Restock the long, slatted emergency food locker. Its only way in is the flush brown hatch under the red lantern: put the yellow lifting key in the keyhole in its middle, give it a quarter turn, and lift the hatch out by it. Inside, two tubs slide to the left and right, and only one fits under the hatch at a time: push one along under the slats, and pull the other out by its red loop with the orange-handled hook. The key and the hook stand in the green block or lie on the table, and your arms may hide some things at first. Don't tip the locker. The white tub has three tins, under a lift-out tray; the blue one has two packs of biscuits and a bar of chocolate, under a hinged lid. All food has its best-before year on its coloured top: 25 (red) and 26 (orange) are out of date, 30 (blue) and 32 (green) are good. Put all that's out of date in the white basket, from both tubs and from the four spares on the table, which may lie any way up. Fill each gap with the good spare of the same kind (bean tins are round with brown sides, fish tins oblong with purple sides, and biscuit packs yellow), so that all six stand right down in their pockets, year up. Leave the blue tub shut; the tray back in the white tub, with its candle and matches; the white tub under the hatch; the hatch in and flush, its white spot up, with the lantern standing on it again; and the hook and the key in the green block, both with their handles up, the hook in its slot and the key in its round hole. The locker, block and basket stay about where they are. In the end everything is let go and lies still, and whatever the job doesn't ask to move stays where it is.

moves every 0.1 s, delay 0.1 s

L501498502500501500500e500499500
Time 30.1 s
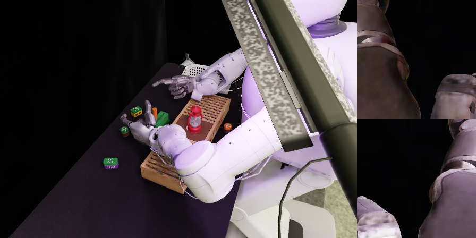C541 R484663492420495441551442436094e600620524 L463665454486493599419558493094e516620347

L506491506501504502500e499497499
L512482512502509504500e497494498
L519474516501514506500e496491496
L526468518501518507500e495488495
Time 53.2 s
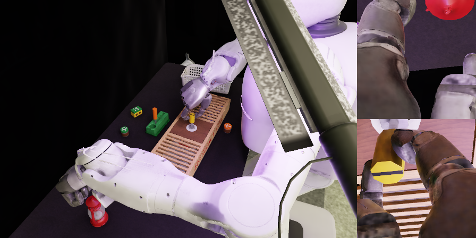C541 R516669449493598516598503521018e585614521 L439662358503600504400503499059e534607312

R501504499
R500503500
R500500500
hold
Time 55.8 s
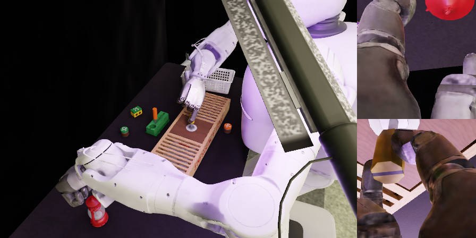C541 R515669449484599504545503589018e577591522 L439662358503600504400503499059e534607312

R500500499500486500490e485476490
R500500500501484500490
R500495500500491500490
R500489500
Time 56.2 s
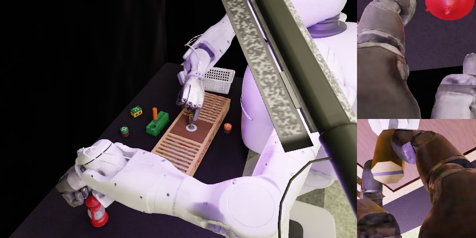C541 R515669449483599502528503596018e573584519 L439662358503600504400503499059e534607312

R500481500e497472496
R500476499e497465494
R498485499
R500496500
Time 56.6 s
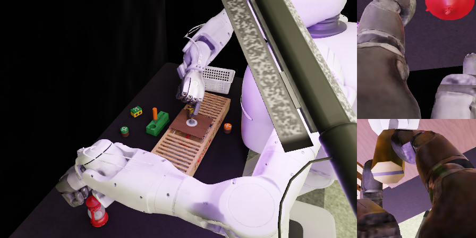C541 R515661449483599502528503596018e573577519 L439662358503600504400503499059e534607312

R500500500
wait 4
R493501510500506500490e502499502
R473504540500524499490e509498507
R453506581499544498490e516497513
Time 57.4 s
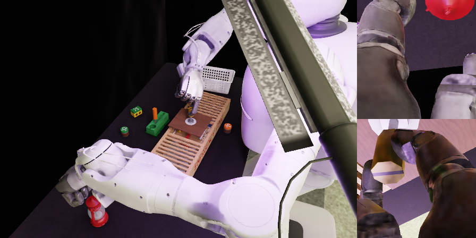C541 R510662456484599504543503590018e575576520 L439662358503600504400503499059e534607312

R449506614500555499490e522497516
R460503629501557501490e523497515
R478501619502549501490e521497513
R492499580502531501490e513499508
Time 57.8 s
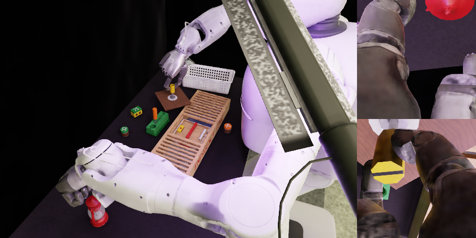C541 R494664506492599514594503533018e582575525 L439662358503600504400503499059e534607312

R498499531501512500490e505500503
R499500505
R500500500
hold
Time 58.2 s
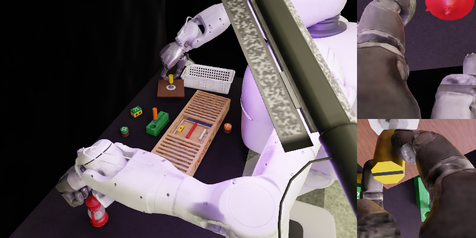C541 R494664514493599516597503523018e584575526 L439662358503600504400503499059e534607312

hold
R499504499e500505501
R496514495500499501490e498518501
R494526493e497531501
R495533495e498538501
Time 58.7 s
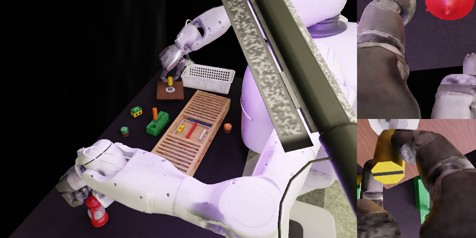C541 R492669512492598516597504524018e584581527 L439662358503600504400503499059e534607312

R499531498e500536500
R501521500e502524500
R501509501e501510500
R500502501
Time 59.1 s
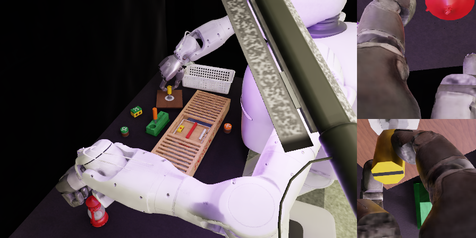C541 R492678511492599515597504524018e584592527 L439662358503600504400503499059e534607312

hold
hold
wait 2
R500505500e498503498
R499515500500497500490e495508496
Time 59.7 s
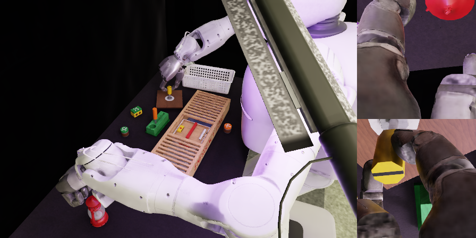C541 R492679511492599515597504524018e584593526 L439662358503600504400503499059e534607312

R500517500500495500490e494509495
R501509499e497504498
hold
hold
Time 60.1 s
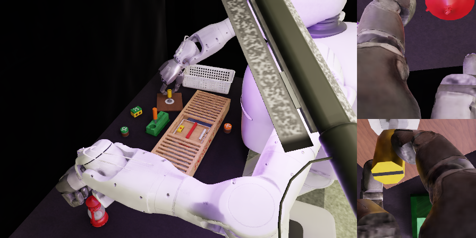C541 R492683511492598515596504528018e582594526 L439662358503600504400503499059e534607312

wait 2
R500500500500500500516
R500500500500500500516
R500500500500500500513
hold
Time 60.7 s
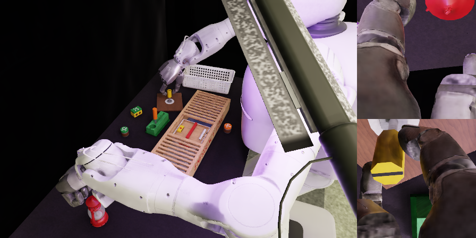C541 R492683511492598515596504528028e582594526 L439662358503600504400503499059e534607312

hold
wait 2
R500484500
R500468500
R499466502500501500491
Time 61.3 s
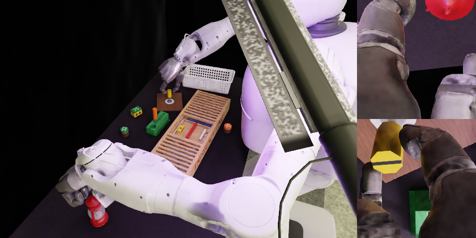C541 R492676511492598515596504528028e584592527 L439662358503600504400503499059e534607312

R500471501500501500491
R500484500
R500496501
hold
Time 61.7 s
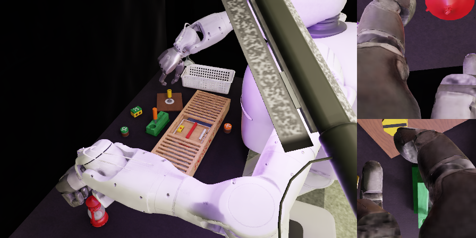C541 R492669511491598515596504528021e586588528 L439662358503600504400503499059e534607312

hold
R501501495499500500500e501501500
R503505483495502502500e503503501
R506509467490504505500e506506503
R511511454486507506500e509509504
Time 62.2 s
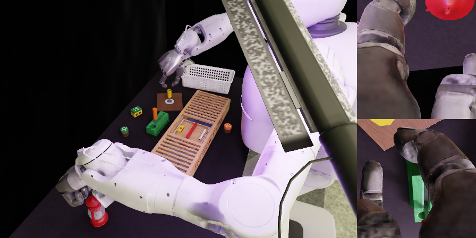C541 R493671504488599508596510525021e587589529 L439662358503600504400503499059e534607312

R517510446483510505500e511510504
R523508443481513503500e512511505
R529506444480516500500e513512505
R534504449480518497500e514511504
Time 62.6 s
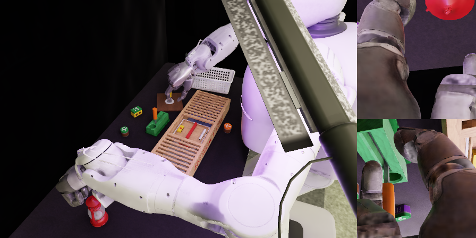C541 R502675479482597483598518502021e592593530 L439662358503600504400503499059e534607312

R537502456482519495500e514510504
R538501463484519493500e513509503
R535501471487516492500e511507503
R529501480491512492500e509505502
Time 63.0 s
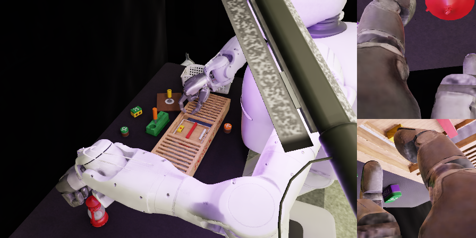C541 R517675462484592465596506472021e597597532 L439662358503600504400503499059e534607312

R518500489495507495500e506503501
R506500497498503498500e502501501
hold
hold
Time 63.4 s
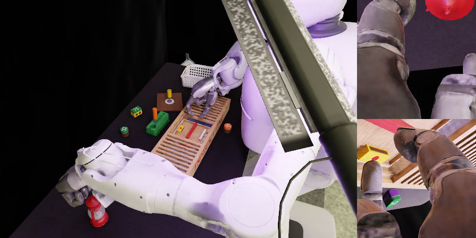C541 R522675459486591461594500466021e598599532 L439662358503600504400503499059e534607312

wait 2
R498509497e494505497
R495526491e484514491
R496529488e483517490
R499515493e492509494
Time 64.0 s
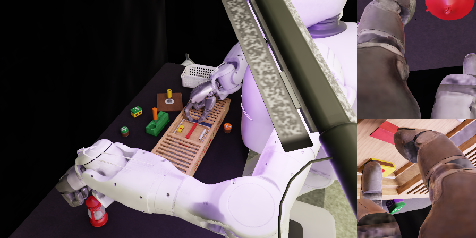C541 R520683457486591461594500466021e595601530 L439662358503600504400503499059e534607312

R500503498
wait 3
R500501500
R500503500
R500504500
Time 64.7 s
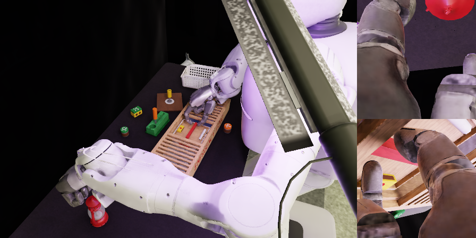C541 R520684457486591461594500466021e593603529 L439662358503600504400503499059e534607312

R500504500
R500503499
R501503499500499500500
R501503500
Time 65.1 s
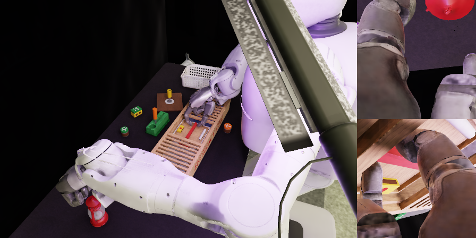C541 R520685456486591461594500466021e593604529 L439662358503600504400503499059e534607312

R500500500
hold
hold
hold
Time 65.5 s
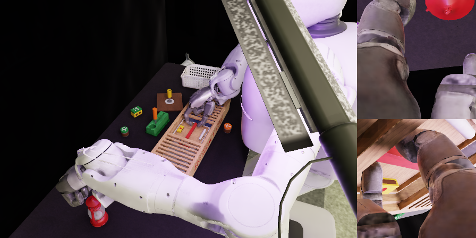C541 R520685456486591461594500467021e593604529 L439662358503600504400503499059e534607312

hold
R500500500500500500491
R500500500500500500491
hold
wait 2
